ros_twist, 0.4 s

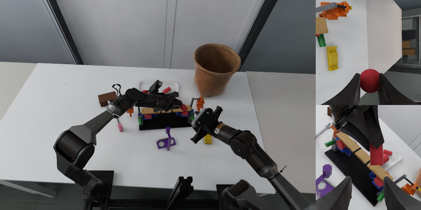R 241 -111 291, 66 53 -54, 73 -60 31, 40. L 316 -49 273, 25 -85 -47, -7 -50 87, 23. Camera -141 24 937, 56 2 -83, 6 -100 2

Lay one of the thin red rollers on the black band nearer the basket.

right_twist: {linear: {x: 0.001, y: -0.001, z: 0.000}, angular: {x: 0.00, y: 0.00, z: 0.00}}
right_gripper: {position: 0.039}
left_twist: {linear: {x: -0.015, y: -0.004, z: 0.009}, angular: {x: -0.08, y: 0.02, z: -0.01}}
left_gripper: {position: 0.000}
